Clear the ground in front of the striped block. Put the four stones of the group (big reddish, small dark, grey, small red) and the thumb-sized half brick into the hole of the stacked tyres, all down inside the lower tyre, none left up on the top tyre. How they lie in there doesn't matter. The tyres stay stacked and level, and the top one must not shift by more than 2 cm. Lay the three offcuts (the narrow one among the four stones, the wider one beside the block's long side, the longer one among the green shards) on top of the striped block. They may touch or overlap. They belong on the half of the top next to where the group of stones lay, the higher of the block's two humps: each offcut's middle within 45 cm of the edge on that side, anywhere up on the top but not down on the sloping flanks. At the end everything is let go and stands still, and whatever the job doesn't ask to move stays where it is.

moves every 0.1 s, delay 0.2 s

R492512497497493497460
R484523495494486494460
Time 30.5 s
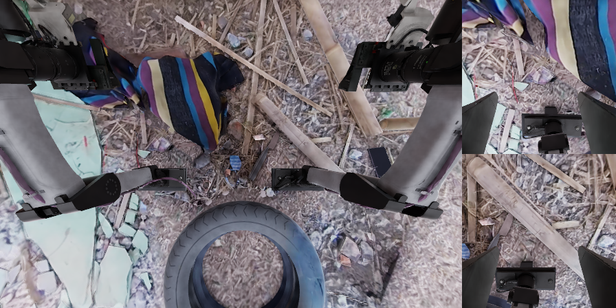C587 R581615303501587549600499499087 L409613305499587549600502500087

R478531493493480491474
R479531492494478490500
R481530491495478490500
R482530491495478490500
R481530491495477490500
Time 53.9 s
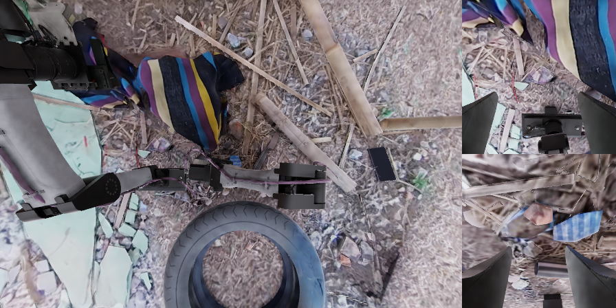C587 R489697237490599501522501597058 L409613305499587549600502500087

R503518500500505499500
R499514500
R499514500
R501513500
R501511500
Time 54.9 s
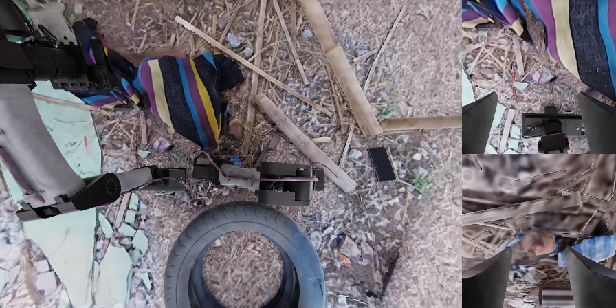C587 R490710237491600502528501596058 L409613305499587549600502500087

R500503500
hold
hold
hold
hold
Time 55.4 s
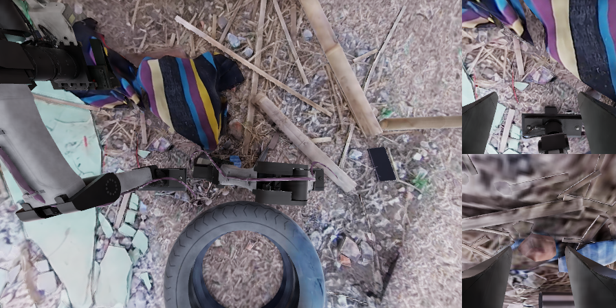C587 R490712237491600502528501596058 L409613305499587549600502500087

R499500500500500500463
R499500500500500500463
R499500500500500500479
R499500500500500500482
R499499500500500500482
R499500500500500500482
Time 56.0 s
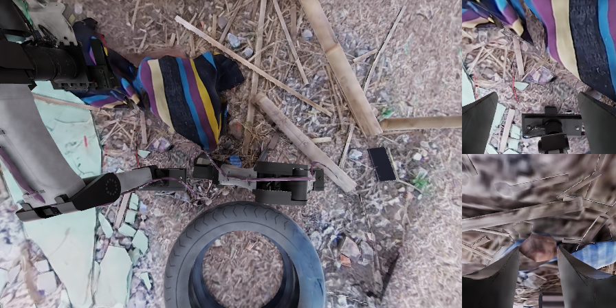C587 R490712237491600502528501596041 L409613305499587549600502500087

R496487500500500502490
R493475501500500504490
R494462501500500503490
R491450501501500504490
R484458501501499507490
R482472501501499508490
R488483500500499506490
R491487500500499504490
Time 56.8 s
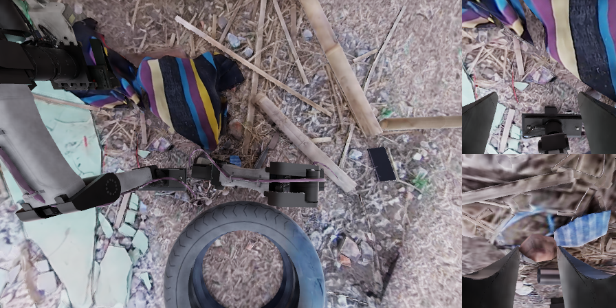C587 R491702238493600502529500596041 L409613305499587549600502500087

R491487500500499504490
R491487500500499505490
R490487500500499505490
R492490500500500504490
R495495499
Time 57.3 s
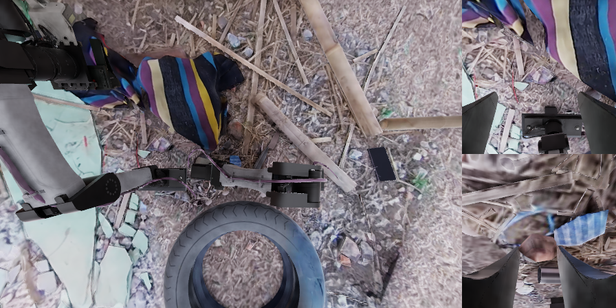C587 R490700238491600502529500596041 L409613305499587549600502500087

hold
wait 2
R503487494500498499490
R506474488499496499490
R503463485499495502490
R499459483499494504490
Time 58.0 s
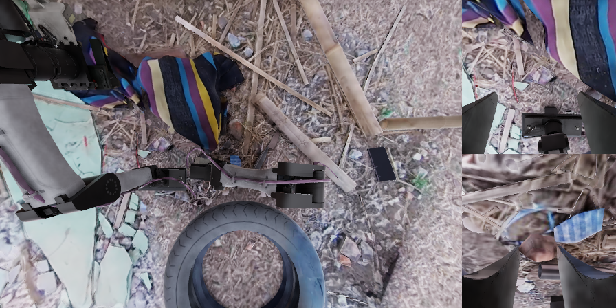C587 R492696237493600502528500596041 L409613305499587549600502500087

R500460483499493503490
R502463484498493502490
R503464483498493502490
R504463482498493502490
R504463480498493502490
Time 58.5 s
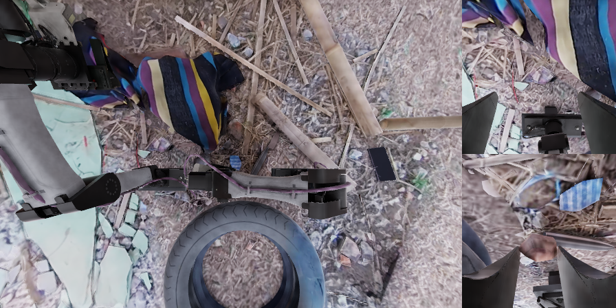C587 R494678232491600502521500598041 L409613305499587549600502500087

R503464479497493502490
R504466476497492502490
R505467474497492502490
R506470469497492502490
R506472467497493502490
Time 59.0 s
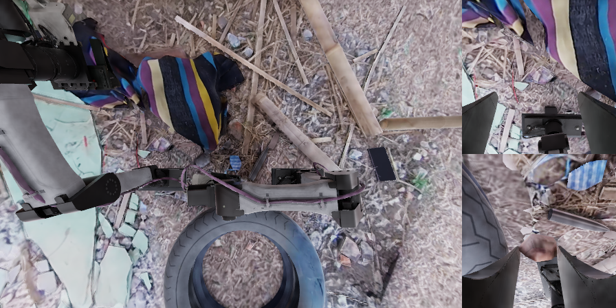C587 R497662224490600500511501599041 L409613305499587549600502500087

R507477464497494502490
R508479462497495501490
R509483459497495501490
R509486458497495501490
R510490457498495500490
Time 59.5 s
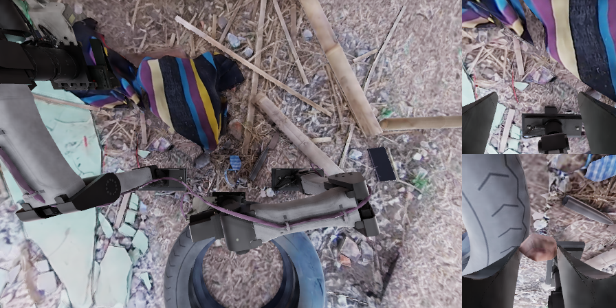C587 R500652211488599497499503600041 L409613305499587549600502500087

R510493457498496500490
R510498456498496499490
R510503457499496498490
R511509457500496497490
R511513457501496497490
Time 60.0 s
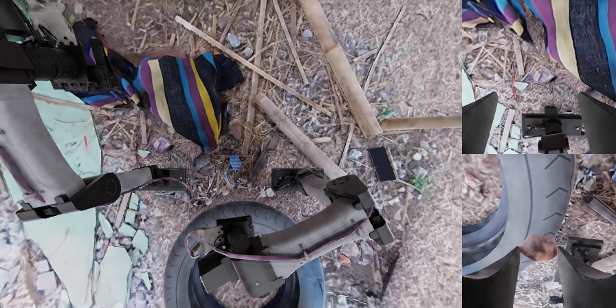C587 R504646193485599493488505599041 L409613305499587549600502500087

R511516458501496497490
R510518459502496498490
R509523460502496498490
R509526462502496499490
R510529465503496499490
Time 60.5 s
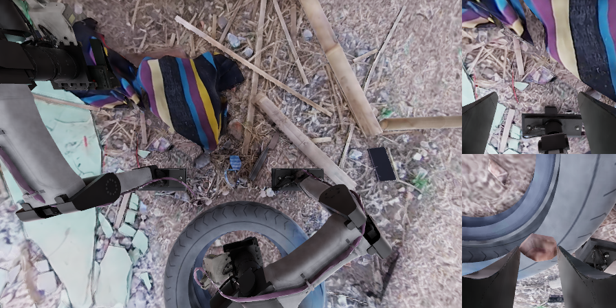C587 R510650176488599491478506597041 L409613305499587549600502500087

R511532467503496498490
R513537470504496498490
R514541473505495498490
R517544477506495497490
R517548480507495497490
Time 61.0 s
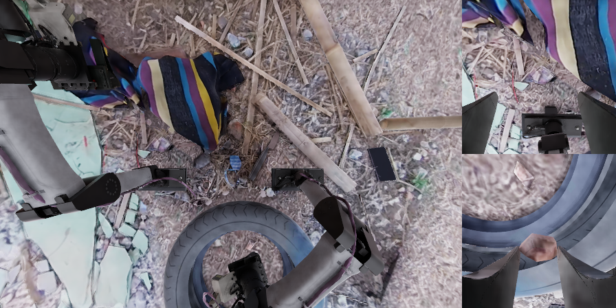C587 R514658161487599488469507595041 L409613305499587549600502500087

R518549483507495497490
R518550485507495497490
R519550486507495497490
R519551487507495498490
R519552489507495498490
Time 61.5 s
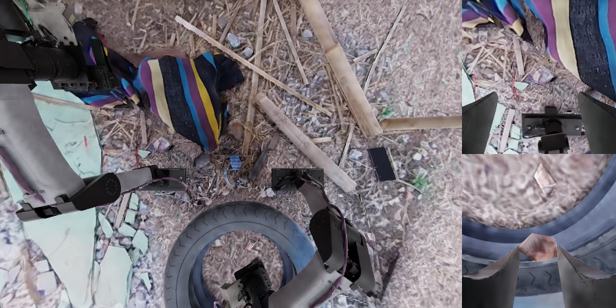C587 R520672150489599489460506591041 L409613305499587549600502500087

R519553491507495498490
R518554493508496498490
R518555495508496498490
R514543501507498498490
R512541504507499498490
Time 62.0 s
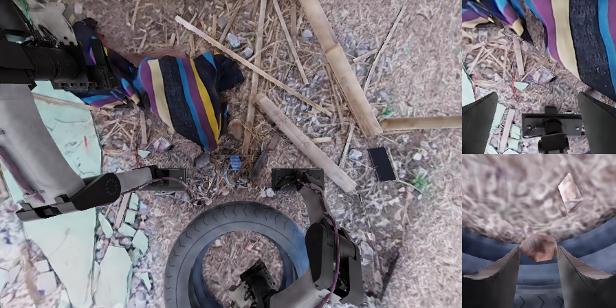C587 R525687142490599489452505588041 L409613305499587549600502500087

R510539504506499499490
R510542504506499499490
R511536508507499498490
R508533510506500498490
R506530509505500499490
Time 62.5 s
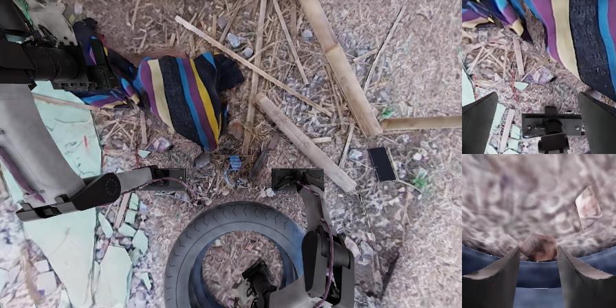C587 R527695140491599490450504587041 L409613305499587549600502500087

R507531510506500499490
R507531512507500498490
R507530512506500498490
R507529511506500499490
R507528512506500499490
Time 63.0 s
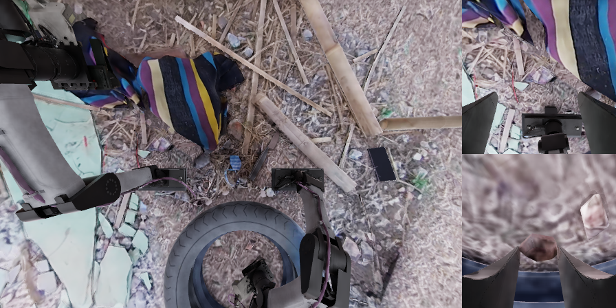C587 R528701139491599490450504586041 L409613305499587549600502500087

R507528512506500499490
R507526512506500498490
R507523512506500498490
R507521512506500498490
R507519511505500499490
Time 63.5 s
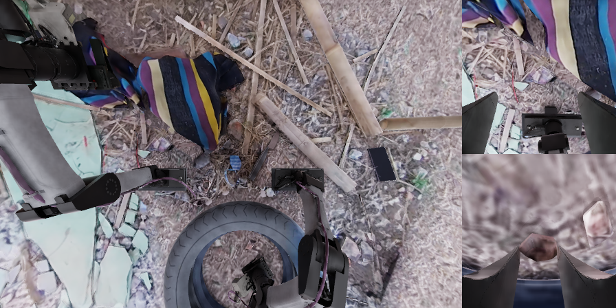C587 R528704140491599490450504586041 L409613305499587549600502500087

R507519511505500499490
R506516510505500499490
R503509506503501499490
R500503502
hold
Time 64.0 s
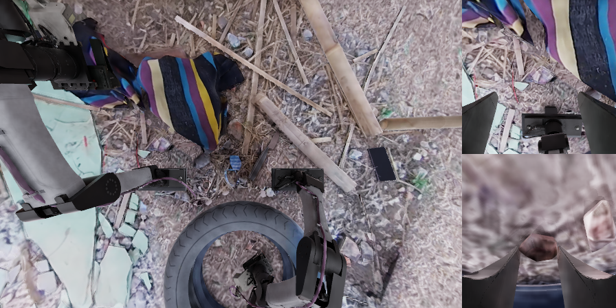C587 R529708142492600495450501586041 L409613305499587549600502500087

hold
R500500500500500500514
R500500500500500500514
R500500500500500500511
hold
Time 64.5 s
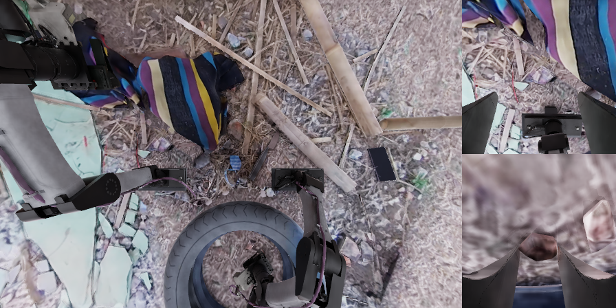C587 R529708142492600495450500587053 L409613305499587549600502500087

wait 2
R499486497498500501500
R498472495496500502500
R496459498497502502500
R494447498496504502500
R488442499494510502500
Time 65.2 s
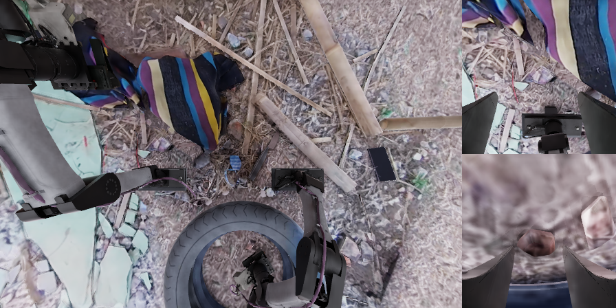C587 R530706144493600497450499587053 L409613305499587549600502500087

R484442499493515502500
R478444503493520502500
R477446506493523502500
R477447506492524502500
R478446507491524502500
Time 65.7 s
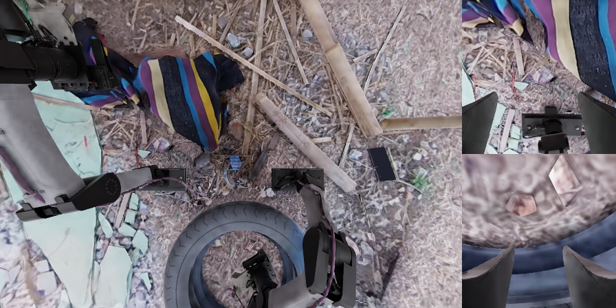C587 R527690150494600500466498594053 L409613305499587549600502500087

R478446508491524502500
R479446509491524502500
R481448510491525502500
R482449512491525502500
R483450515491525502500
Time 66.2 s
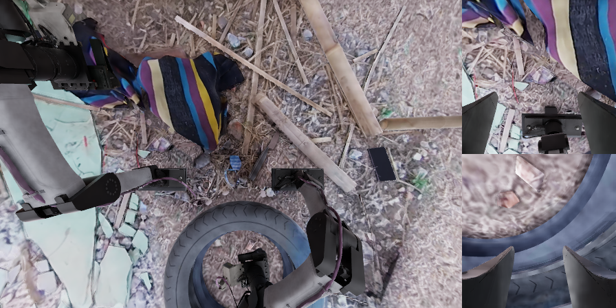C587 R520675158493600500497500600053 L409613305499587549600502500087

R482451517491525502500
R483454520491525502500
R484456522491525502500
R485460526491525502500
R486463528491525502500
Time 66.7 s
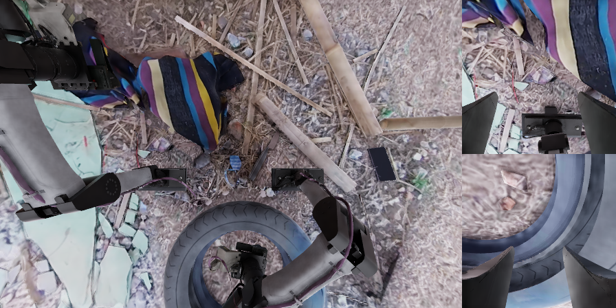C587 R515661169493600500529502596053 L409613305499587549600502500087

R487469532492525502500
R490476535494524501500
R493484538495524500500
R495488539495523499500
R496491540495523499500
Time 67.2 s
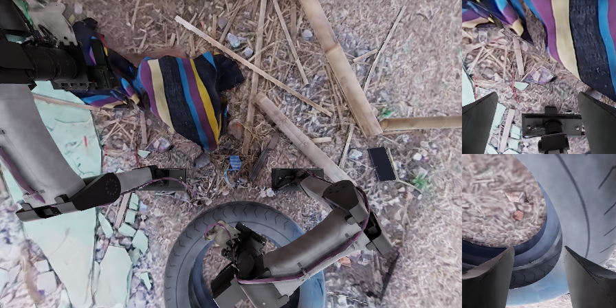C587 R508653183490600498559508580053 L409613305499587549600502500087

R496493540496522500500
R497497539496521500500
R496499538496521500500
R495501538496521501500
R495503537496521502500
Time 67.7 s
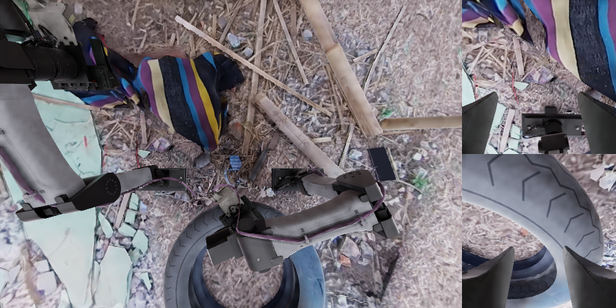C587 R506653202492600500581507558053 L409613305499587549600502500087

R496505537496520502500
R497506536496520502500
R497508535496520502500
R497509535497520502500
R497511534497520502500
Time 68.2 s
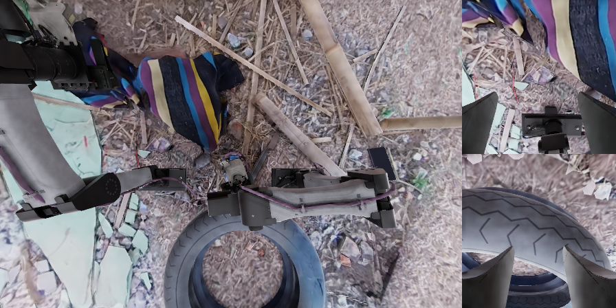C587 R503659219492600501595507531053 L409613305499587549600502500087

R498512534497520502500
R498513533497520502500
R497513533497520502500
R496515533498521502500
R496517533498521502500
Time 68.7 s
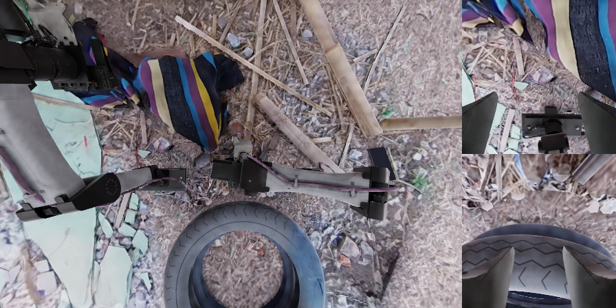C587 R502666235491600502600509503053 L409613305499587549600502500087

R496519533497521501500
R495519533497521501500
R494519533497520501500
R493518533497520502500
R492518533497520502500
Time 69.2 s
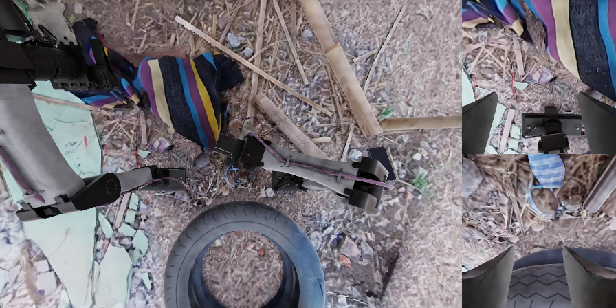C587 R499675251490599505596511474053 L409613305499587549600502500087

R491518533497520502500
R490519532496520503500
R489519532496520503500
R492511520497514503500
R492510517497511503500
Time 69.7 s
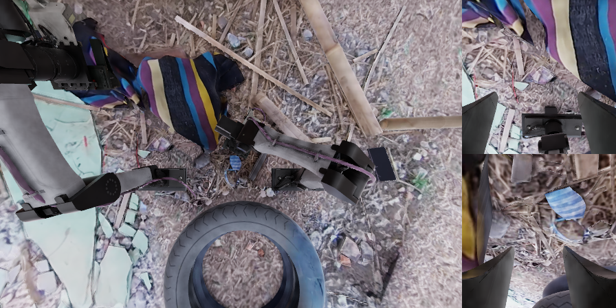C587 R496685266490599507585512449053 L409613305499587549600502500087

R489509517498510504500
R491512519498511503500
R492506513498508503500
R493505509499505503500
R493505507499503504500
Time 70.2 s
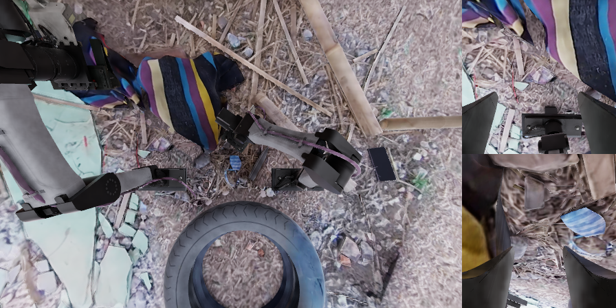C587 R495692272490599506578512438053 L409613305499587549600502500087

R495507505499503503500
R498508503498503501500
R499508501497502501500
R499508502498502501500
R499507502
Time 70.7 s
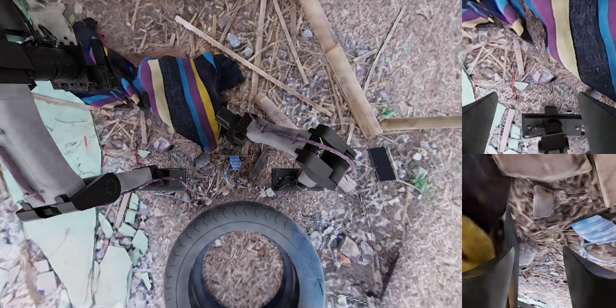C587 R493695274488599508576514436053 L409613305499587549600502500087

R500507502
R501505502
R501502501
hold
hold
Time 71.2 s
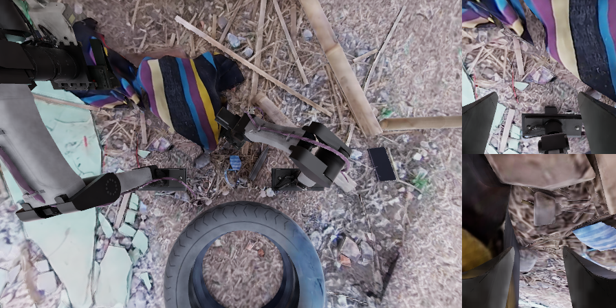C587 R493697275488599508575514435053 L409613305499587549600502500087

hold
R500510501497502502488
R499520501497502503488
R502520499496502501493
R503518497497501500500
R500514499
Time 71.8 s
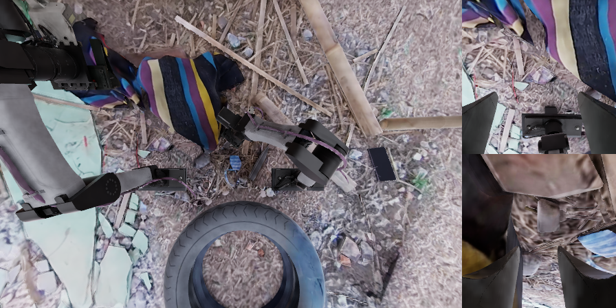C587 R493703276487599506574514434041 L409613305499587549600502500087

R499514499
R501513498
R501509498
R500507499
R500508499
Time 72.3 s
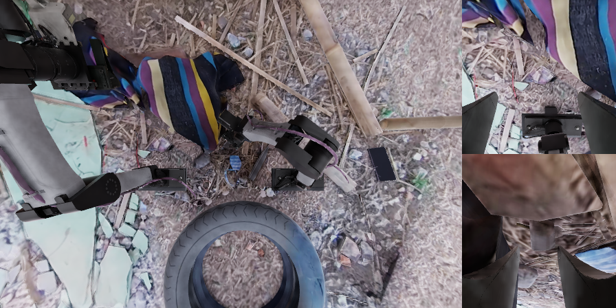C587 R493708276486599506573514433041 L409613305499587549600502500087

R500509499
R501509498
R501506499
R500502499
hold
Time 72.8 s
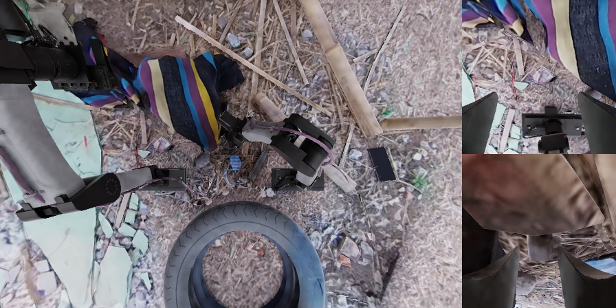C587 R493711276486599506573514433041 L409613305499587549600502500087

hold
hold
R499500500499500501469
R499500500499500500469
R500500500499500500482
R500500500500500500484
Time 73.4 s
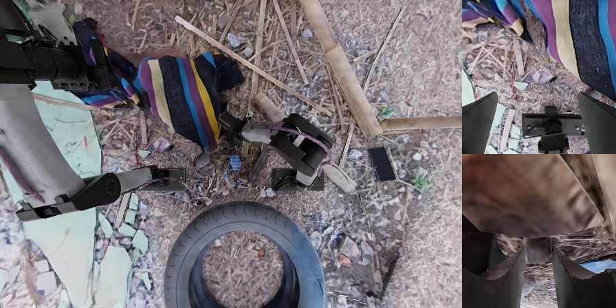C587 R493712275486599505573514433028 L409613305499587549600502500087

R500500500500500500484
R500500500500500500484
R497492501501500502490
R495484502502500504490
R500476500501500503490
R505468497
R505463497502500502490
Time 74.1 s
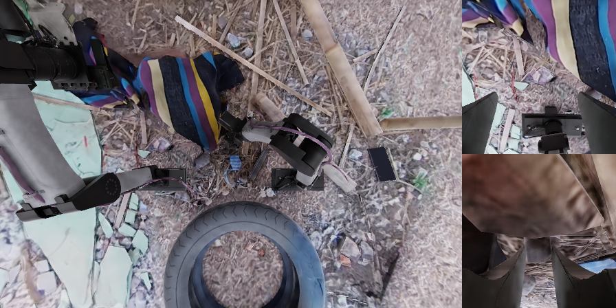C587 R493711275486599505573513433028 L409613305499587549600502500087

R504462498
R500472500502499502490
R496481502502499503490
R495488503502499503490
R494488504503499504490
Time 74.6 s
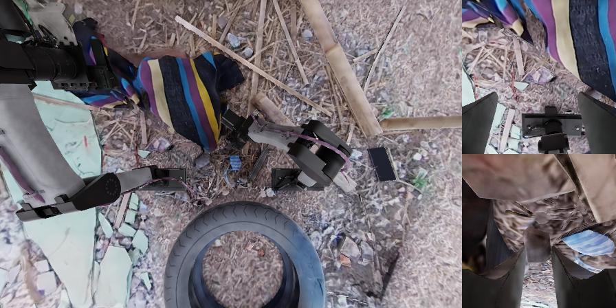C587 R497702273488599503573511433028 L409613305499587549600502500087

R494488504503500504490
R494488504502500503490
R495490504502499503490
R496493503
R496495502
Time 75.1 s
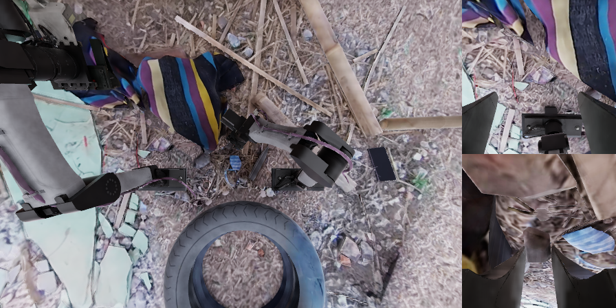C587 R496700273486599504573513433028 L409613305499587549600502500087

R497496502
R497498502
R498499502
hold
hold
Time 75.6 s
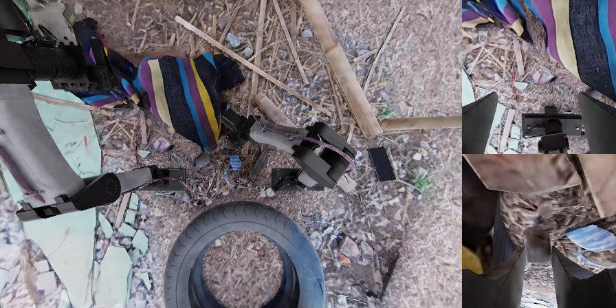C587 R495699274485599506573515433028 L409613305499587549600502500087

hold
R503491489500495499490
R506481478500489498490
R506472471501484499490
R504470468501481500490
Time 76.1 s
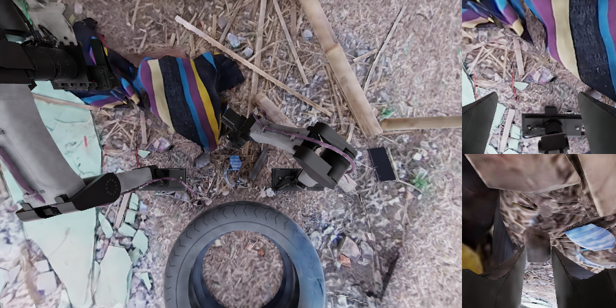C587 R497696272487599504575513435028 L409613305499587549600502500087

R505471467500480499490
R504472468500480498490
R502471468500480500490
R501470469501480500490
R501471468500480500490
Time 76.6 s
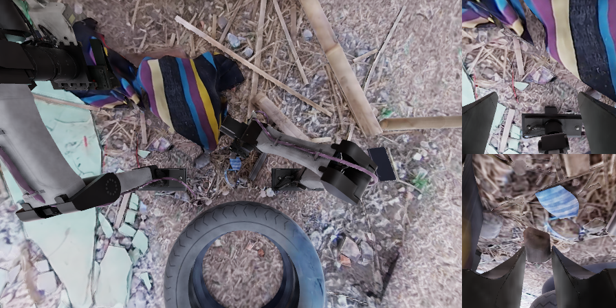C587 R499683259488599501589511456028 L409613305499587549600502500087

R500471468500480500490
R501472467500480501490
R501472466500480501490
R502473465500479501490
R501474465499479500490
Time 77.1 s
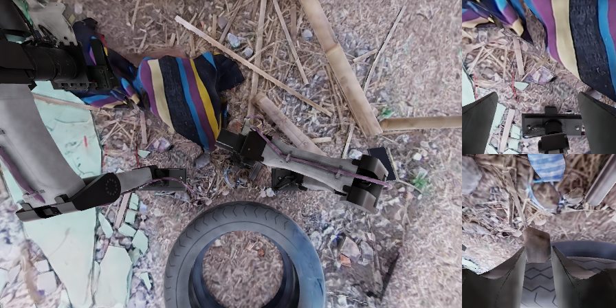C587 R500670245489599497598510480028 L409613305499587549600502500087

R502475464499480500490
R502476464499480501490
R503478462499480501490
R504479462499480501490
R504481460500480501490
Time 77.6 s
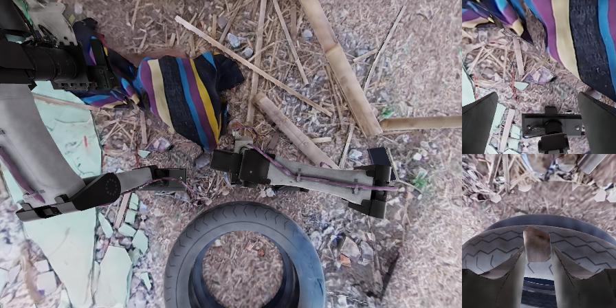C587 R501659231490599494599510508028 L409613305499587549600502500087

R505482460500480501490
R506483459500480501490
R506485459499480501490
R506489458499479500490
R506493458500479499490
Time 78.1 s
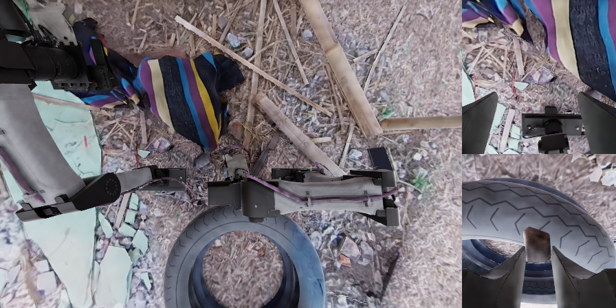C587 R503650214490599491593512535028 L409613305499587549600502500087

R507499457501479498490
R507502456501479498490
R508506457501479498490
R507508457502479498490
R508513457502480498490
